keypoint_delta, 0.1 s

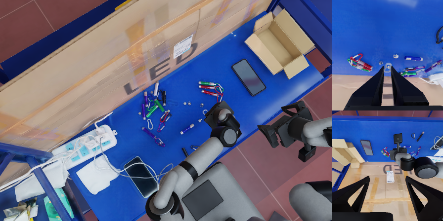R 308 776 159, -32 84 43, -81 0 -59, 89. L 167 1042 229, -28 92 26, -70 -1 -72, 16. Camera 1102, 0 97 23, 100 0 0

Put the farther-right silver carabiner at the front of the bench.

L535503486504501501497500496
